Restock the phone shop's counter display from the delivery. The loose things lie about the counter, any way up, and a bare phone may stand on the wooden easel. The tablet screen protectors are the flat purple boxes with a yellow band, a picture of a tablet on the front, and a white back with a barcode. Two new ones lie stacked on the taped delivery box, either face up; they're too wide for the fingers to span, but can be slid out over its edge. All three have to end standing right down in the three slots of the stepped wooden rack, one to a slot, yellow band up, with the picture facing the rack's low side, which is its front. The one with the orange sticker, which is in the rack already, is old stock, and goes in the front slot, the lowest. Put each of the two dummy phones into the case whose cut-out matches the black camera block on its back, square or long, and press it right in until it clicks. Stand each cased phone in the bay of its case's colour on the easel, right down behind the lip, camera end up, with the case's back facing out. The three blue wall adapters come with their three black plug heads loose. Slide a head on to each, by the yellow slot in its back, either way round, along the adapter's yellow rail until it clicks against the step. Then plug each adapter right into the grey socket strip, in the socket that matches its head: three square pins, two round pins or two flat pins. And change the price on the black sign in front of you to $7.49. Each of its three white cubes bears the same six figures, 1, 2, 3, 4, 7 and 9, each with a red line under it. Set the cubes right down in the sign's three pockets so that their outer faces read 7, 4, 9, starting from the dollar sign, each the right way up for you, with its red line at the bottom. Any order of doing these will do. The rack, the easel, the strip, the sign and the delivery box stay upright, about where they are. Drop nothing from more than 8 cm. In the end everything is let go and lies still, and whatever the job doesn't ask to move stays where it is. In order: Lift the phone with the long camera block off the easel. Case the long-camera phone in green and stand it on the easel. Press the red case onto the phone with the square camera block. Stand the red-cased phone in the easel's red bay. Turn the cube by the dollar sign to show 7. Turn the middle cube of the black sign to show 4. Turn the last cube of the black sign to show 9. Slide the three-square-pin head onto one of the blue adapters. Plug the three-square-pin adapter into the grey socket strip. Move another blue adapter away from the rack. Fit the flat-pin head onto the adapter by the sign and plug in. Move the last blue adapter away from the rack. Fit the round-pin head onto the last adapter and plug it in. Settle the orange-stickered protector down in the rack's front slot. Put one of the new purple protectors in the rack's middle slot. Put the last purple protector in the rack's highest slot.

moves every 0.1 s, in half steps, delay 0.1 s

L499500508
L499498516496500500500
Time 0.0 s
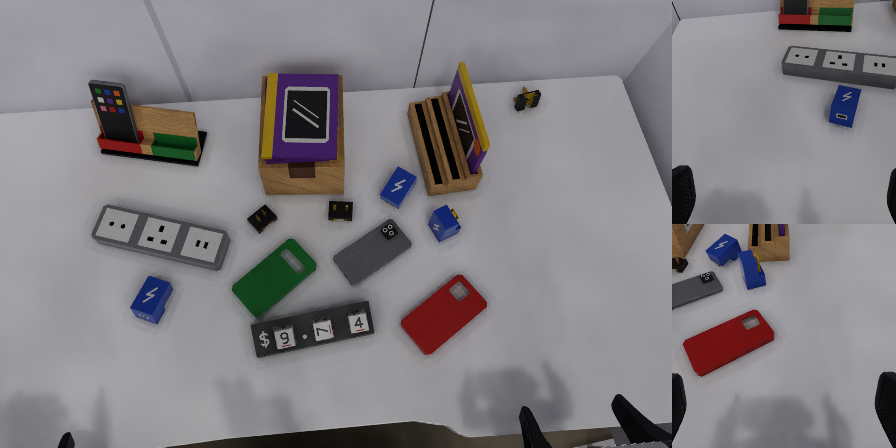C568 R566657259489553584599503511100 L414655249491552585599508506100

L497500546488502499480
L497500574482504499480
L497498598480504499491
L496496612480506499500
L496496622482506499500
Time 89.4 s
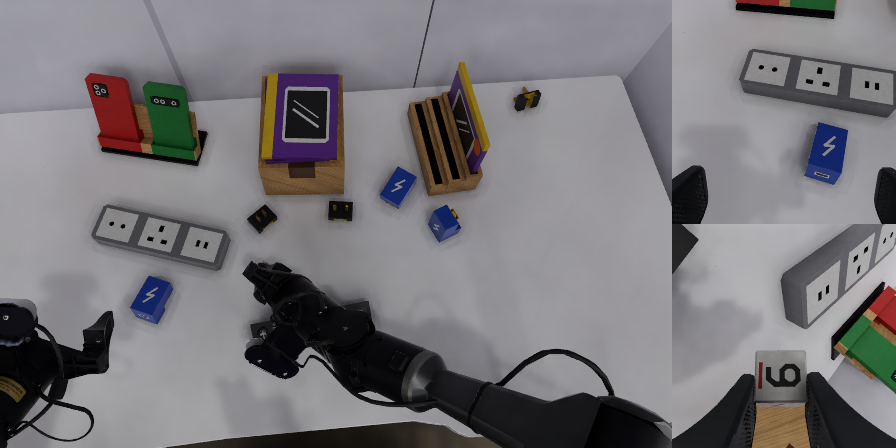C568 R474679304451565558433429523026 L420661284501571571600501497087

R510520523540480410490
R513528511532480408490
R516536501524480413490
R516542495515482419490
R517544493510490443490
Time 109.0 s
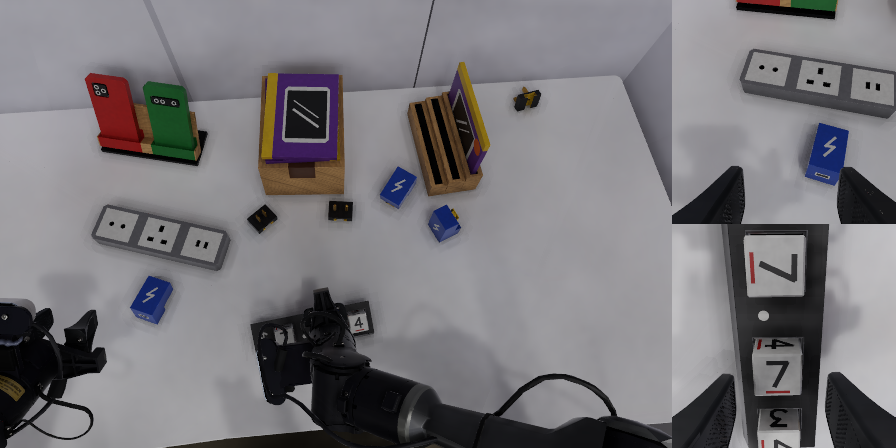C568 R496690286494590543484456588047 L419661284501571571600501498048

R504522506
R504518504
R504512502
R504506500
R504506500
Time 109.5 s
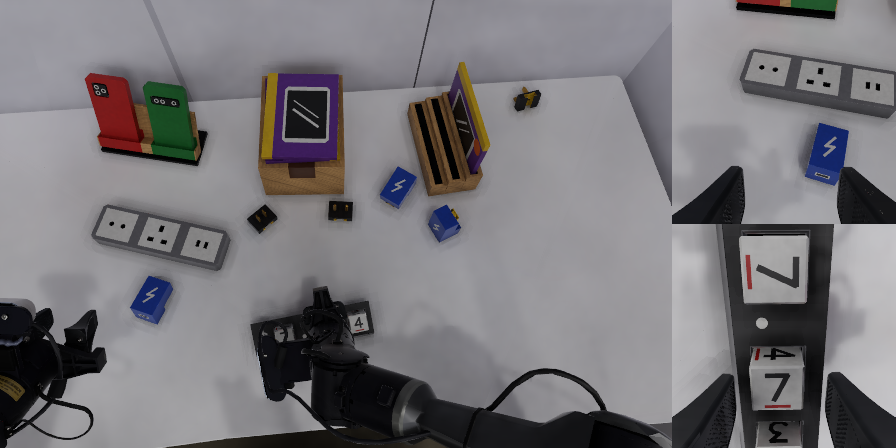C568 R496692287494590543484456588047 L419661284501571571600501498048

R504506500
R504504500498498500467
R504502498500498500467
R502502498500498500481
R502500498500500500489
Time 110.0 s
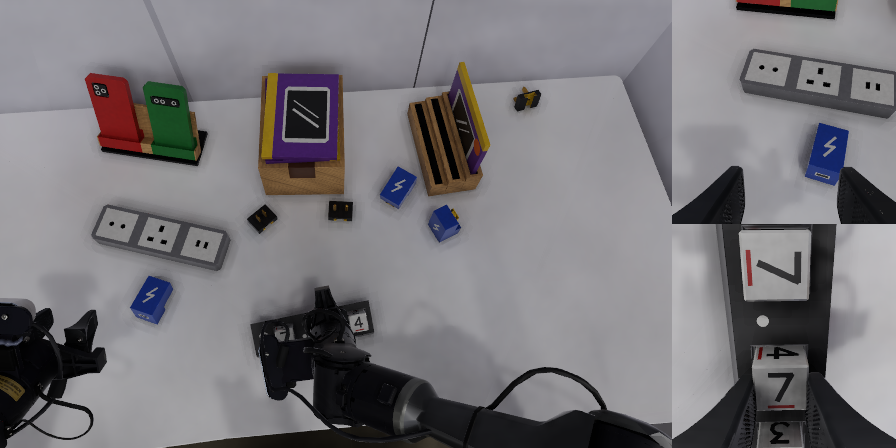C568 R497693288494590543484456589026 L419661284501571571600501498048

R500500498500500500489
R500500498500498500489
hold
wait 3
R501480492 L508500501506506502500
R499458486502498502490 L518500501510512505500
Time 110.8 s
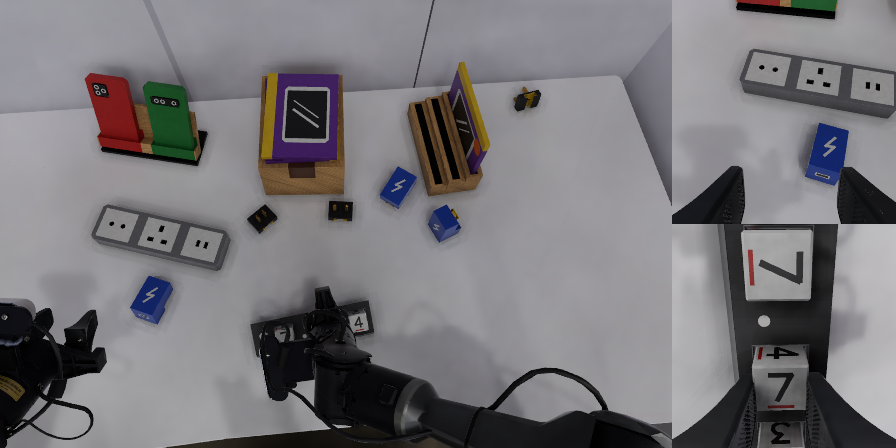C568 R497693287493590543483456588026 L420661284501570571600501498048

R501442480 L546498505525532516500
R502434474 L570494509538548525500
R499450482 L590486510552562532500
R499468490 L598480509560568534500
R494478500501498508490 L588480504554562530500
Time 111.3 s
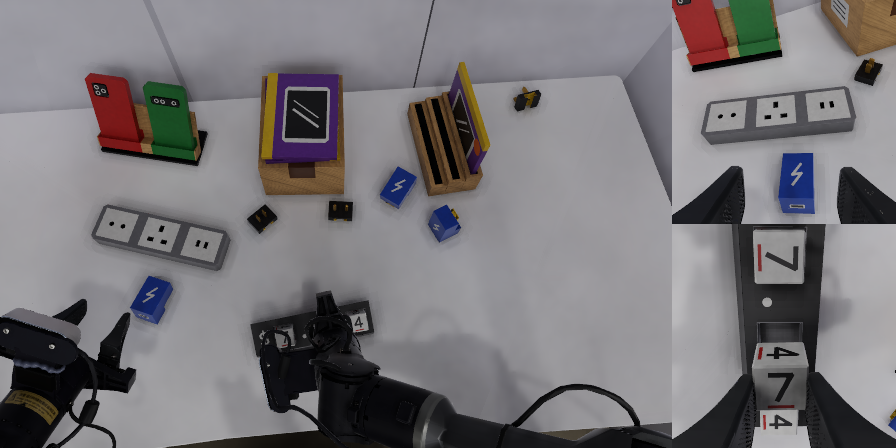C568 R498685284493590544482456588026 L432660286516554583594518470048

R490476503505496514490 L576482501544552525500
R480466507512482535490 L565486494535544520500
R469456510521468552490 L561492490529540520500
R463442516528458564490 L579498481534552524500
R457430515529454570490 L600502475542566529500
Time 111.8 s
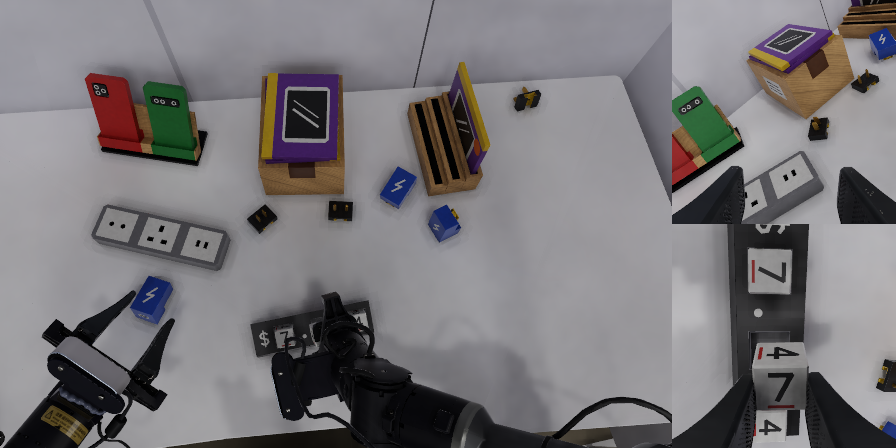C568 R496681284472584547481447583026 L447655285541531586574543449048

R461434511524460562490 L612498467548578533500
R465440508521466552490 L613494462550582533500
R474448502517472539490 L603494459546580531500
R480450497514474535490 L593492460544578527500
R485440491515468541490 L564492472533558520500
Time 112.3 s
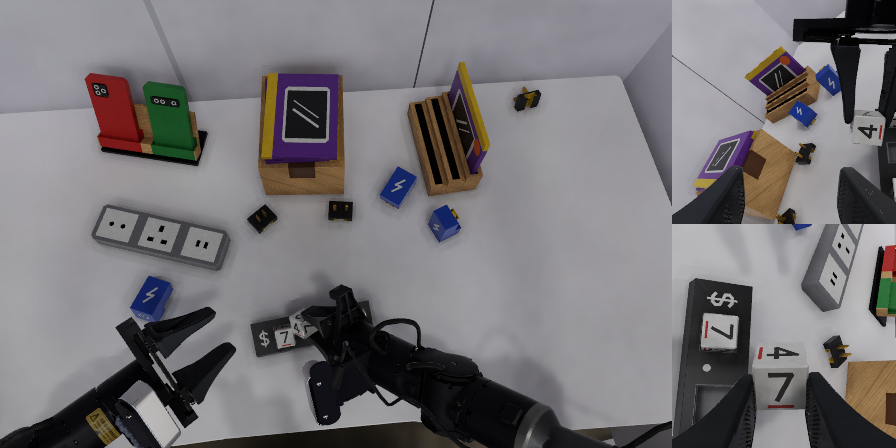C568 R491673286434561544484431570026 L469654278577519561529574440048

R485428485515460551490 L539496483521538513500
R485422483514456553490 L516504497510516507500
R485418481514454553490 L504504504504506504500
R489434485511464539490 L499504508
R493456489506476526490 L497504510
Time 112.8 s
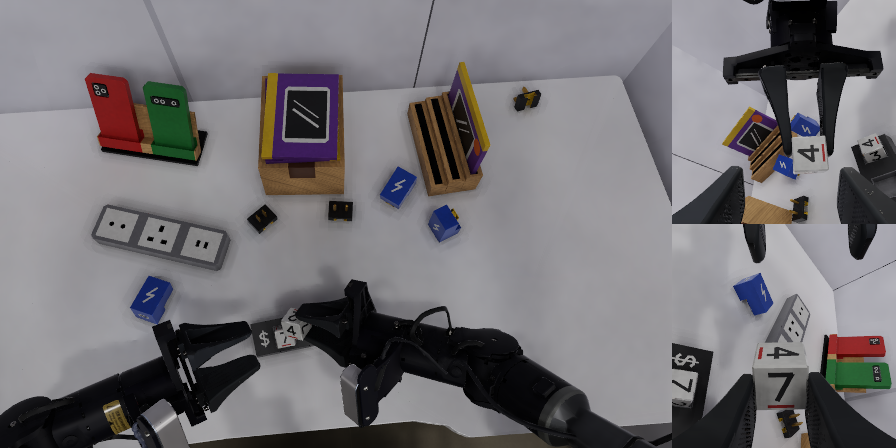C568 R489661283409532527490420560026 L476653274588518543510583445048

R496478496503488514490 L497506510
R496486502502496506490 L497506510
R496492506 L497504508
R498494506 L498502506
R498494506
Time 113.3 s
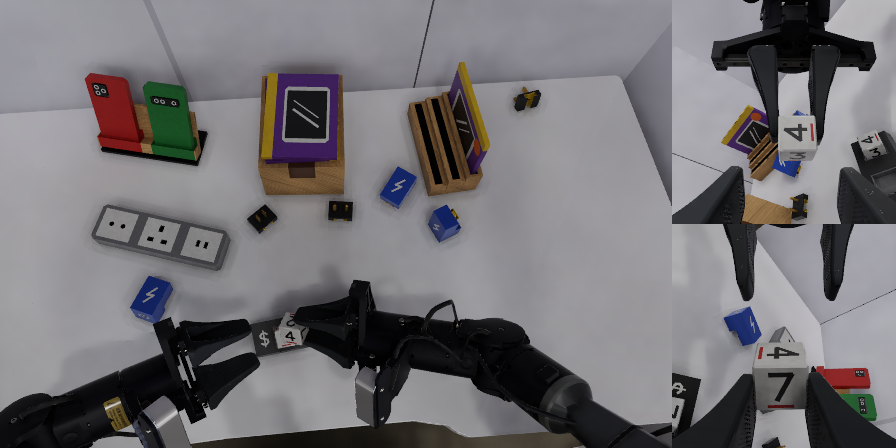C568 R489658281405524520492419557026 L476654275588519544510583444048

R498494506
R498494506
R498494506
R498494506
R498498504
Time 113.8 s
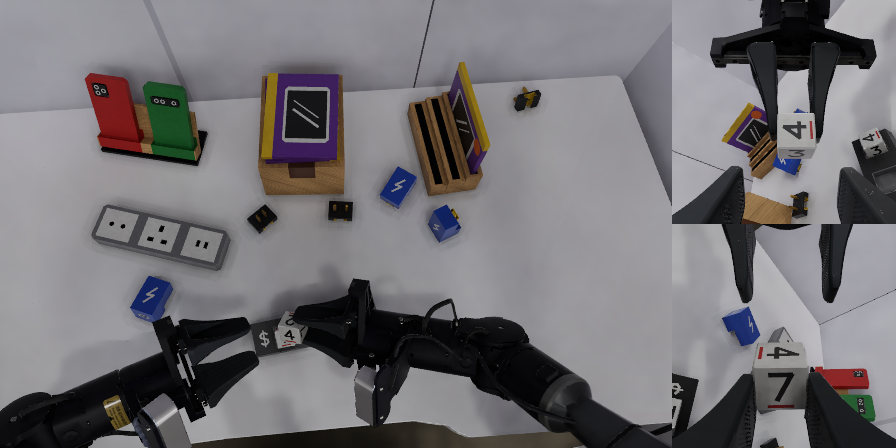C568 R488657282405524520492418557026 L476654275588519544510582444048

hold
hold
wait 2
L516506505500496498500
L530510508
L525510510500494500500
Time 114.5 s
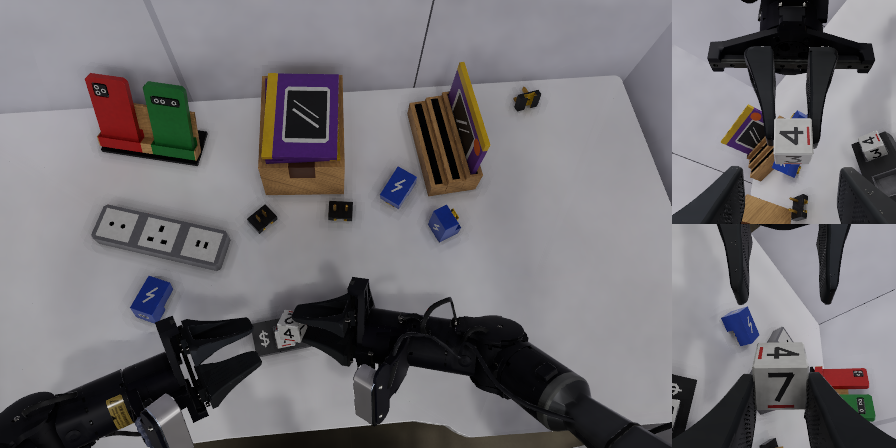C568 R488657282405524520492419557026 L477654276588519544510583444048

L523510514498494502500
L521508513
L521506513
L519504513
L513504509
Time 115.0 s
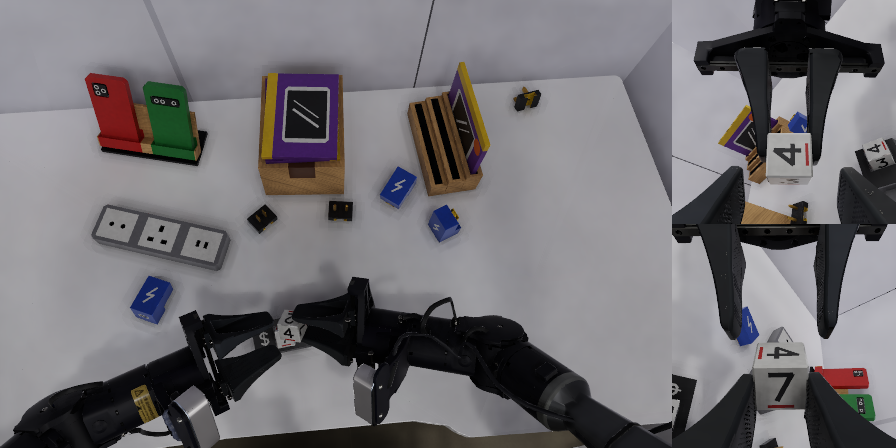C568 R488657282405524520492419557026 L482656278587519545511582444048

L513504509
L513504509
L515504509
L514504507
L508502505
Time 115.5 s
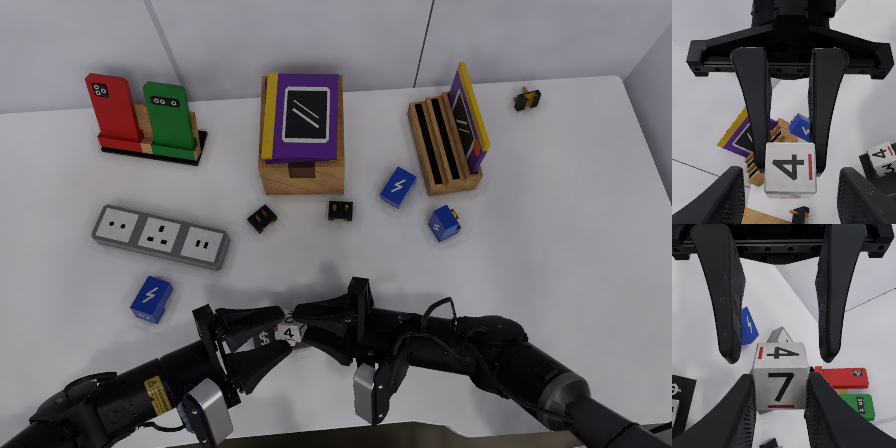C568 R488657282405524521492419558026 L485656280587519545511582444048

L504502502
hold
hold
L502502498500498500466
L500500498500498500466
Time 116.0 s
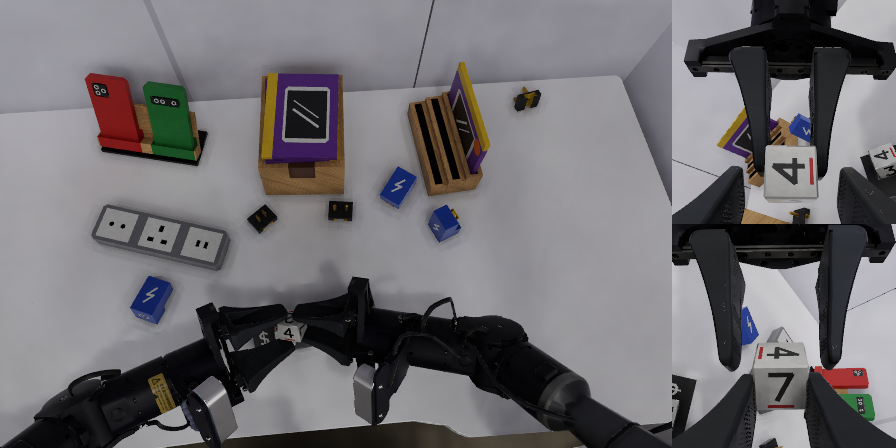C568 R488657282405524521492419558026 L486656280587519546511582444041

L500502500500498500481
L498502500500500500489
L498502500500500500489
L498502500500500500489
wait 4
R500500500500500500523
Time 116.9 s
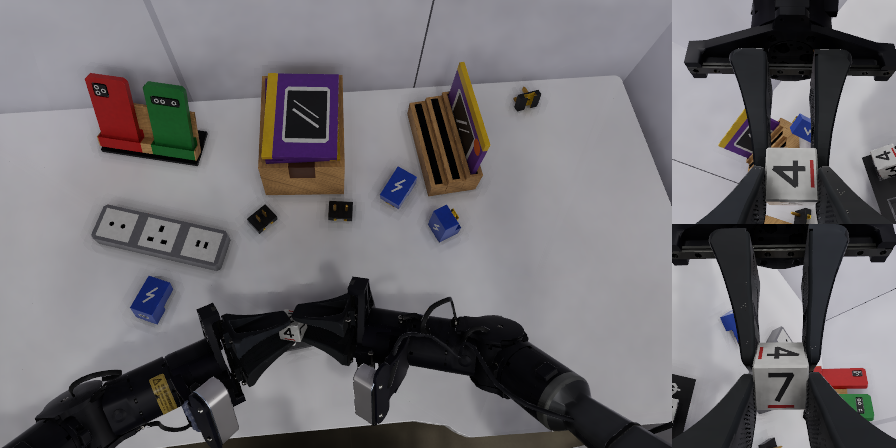C568 R488657282405524521492418557026 L486656280587519546511583445025

R500500500500500500523
R508496497500500502515
R514496495
R543492493496504502500 L506504498496498500490
R567488488496508500500 L508510501490496501490
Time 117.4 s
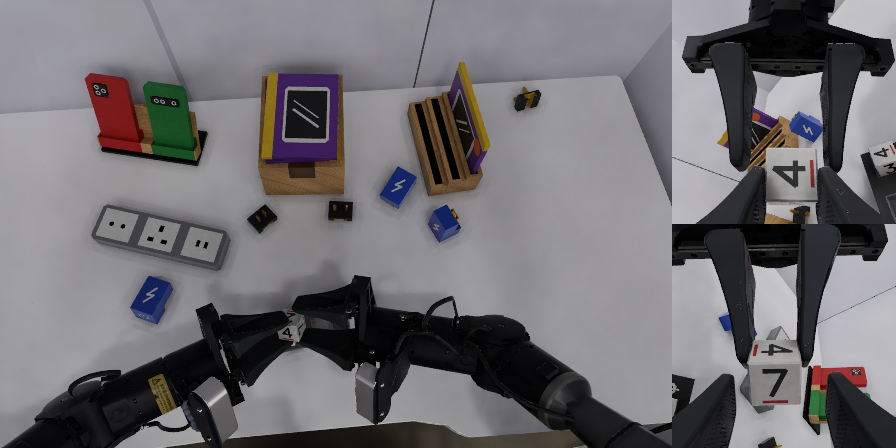C568 R489657283405523521494419558047 L486657280586519546511583445025

R582494500486528501500 L518540503471488508490
R586502510476546504500 L528566508453480517490
R587512524465566508500 L535588510438472522490
R592518536459578511500 L539596513430464525490
R599520543455582515500 L533594510434464524490
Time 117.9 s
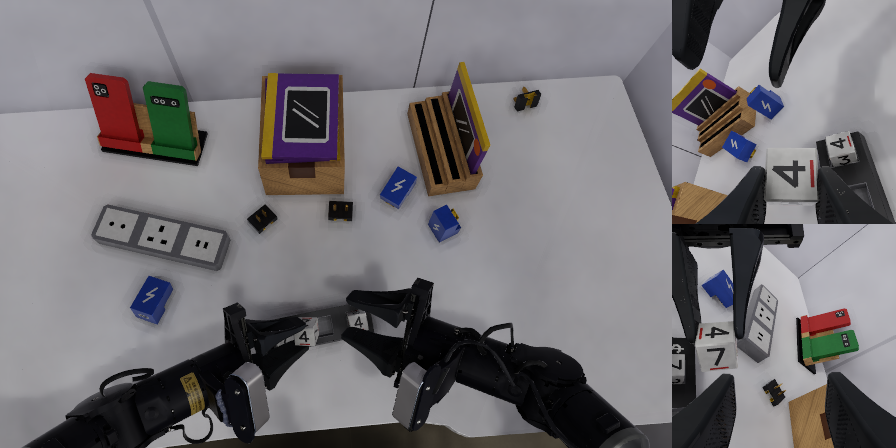C568 R505655285413524544514428568047 L490668280579540547510567427025

R605520541451582517500 L529586510443464520490
R612518538449580519500 L517568513463474514490
R618516532449580519500 L509552517480484507490
R595514522459560513500 L505528512492494501490
R567508515473542508500 L503514508
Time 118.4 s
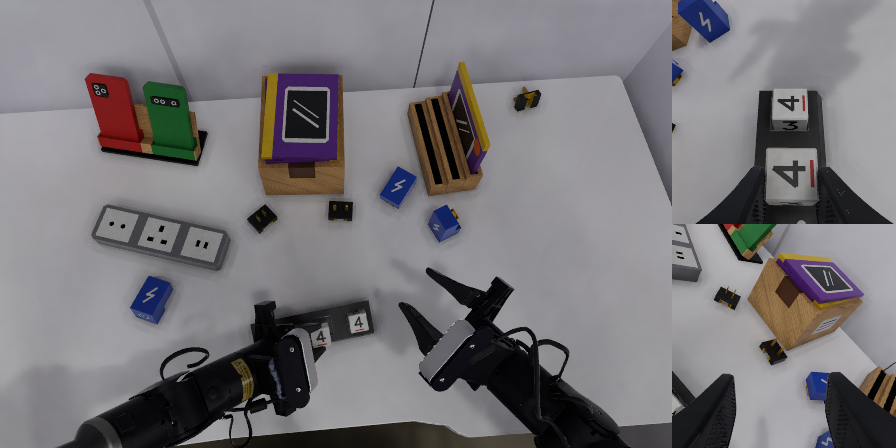C568 R527658294445536576562456565047 L494685282563564545519543412025

R562506508473538510500 L505498508
R570504505467544514500 L506494506
R588508502455556517500 L504494504
R598512499447562518500 L504492502
R599514491445560518500 L504492502
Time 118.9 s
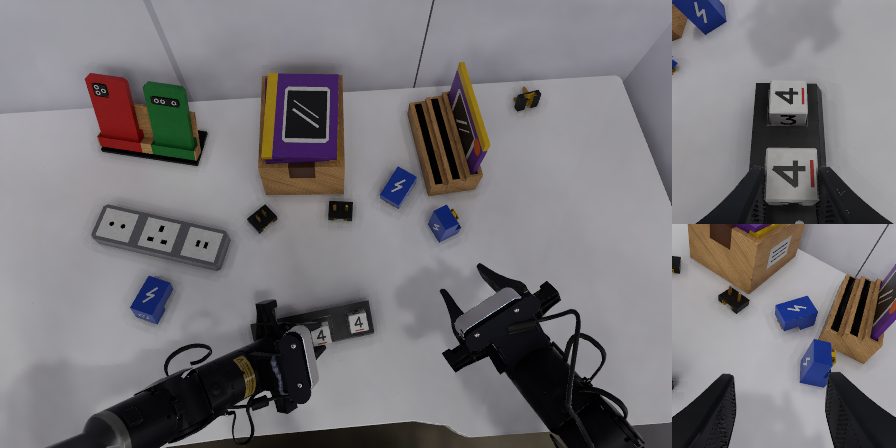C568 R542660296468552579585480548047 L494687283563564545520542412025

R593512486445558518500 L504492502
R565510486461540513500 L504492502
R541506487476524506500 L504494502
R521508491486510499500 L504494502
R512506495492502497500 L502496502
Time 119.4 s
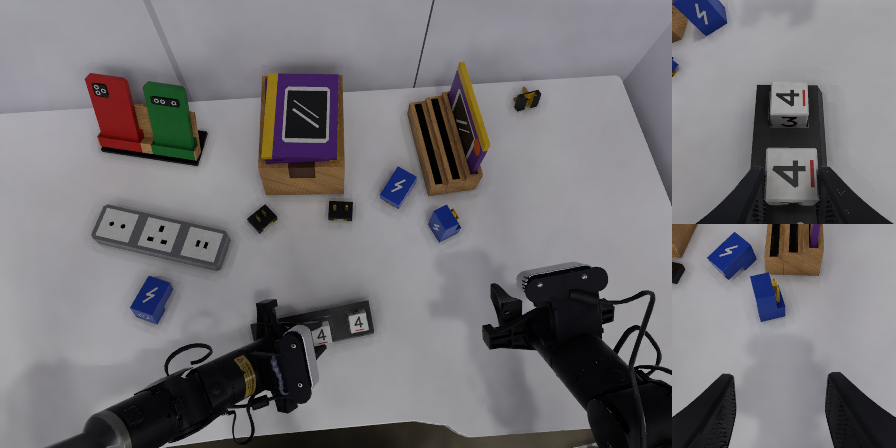C568 R556660294485570570598501519047 L494687283563564545520543412025

R508504499
R506504498
R504504498
R504504498
R504504498
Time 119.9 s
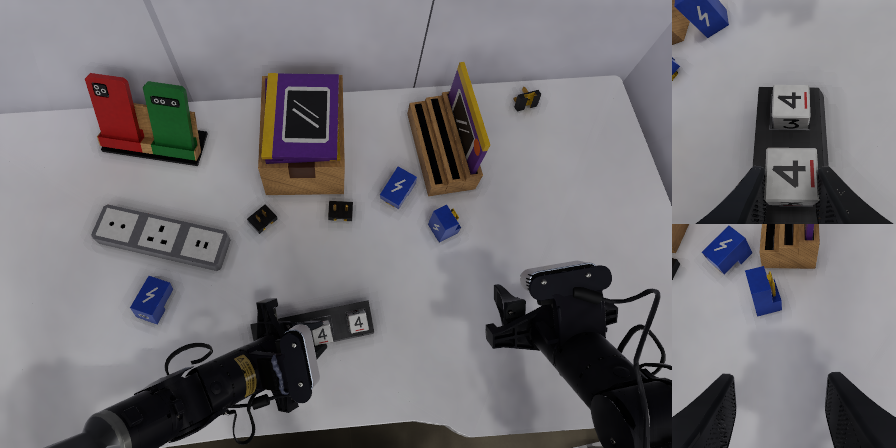C568 R557661294486572568598502518047 L494686283563563545520543412025

hold
hold
hold
hold
L500504502
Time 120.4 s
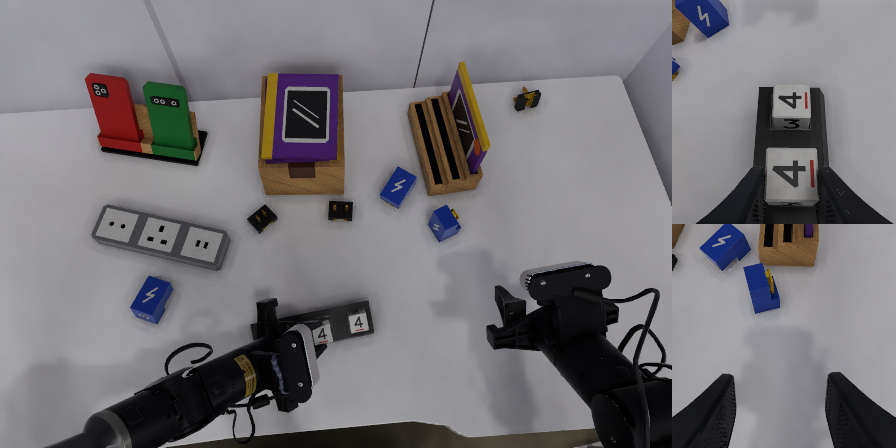C568 R557661294486572568598501519047 L494686284563563545520543412025

L500510504
L500516506
L500520506500500504490
L499522508
L498518506
L498512504
